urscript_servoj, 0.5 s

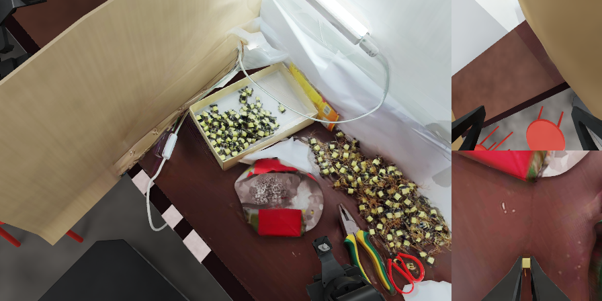R joints -19 37 21 -80 -39 52 65, 408 -267 14, 18 33 -93, 88 -47 0, 9. L joints 85 -77 -71 137 74 19 -80, 342 287 376, 58 -3 -82, -54 -76 -36, 99. Camera 228 -173 845, 30 26 -92, 66 -75 0
servoj([-0.3323, 0.6508, 0.3661, -1.3957, -0.6721, 0.9026, 1.1350]) # right
rq_move(232) # right
servoj([1.4920, -1.3486, -1.2421, 2.3980, 1.2860, 0.3373, -1.4021]) # left
rq_move(2) # left

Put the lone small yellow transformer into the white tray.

servoj([-0.3113, 0.6510, 0.3365, -1.5102, -0.7527, 0.7460, 1.2588]) # right
rq_move(255) # right
servoj([1.4873, -1.3482, -1.2457, 2.4046, 1.2802, 0.3451, -1.3994]) # left
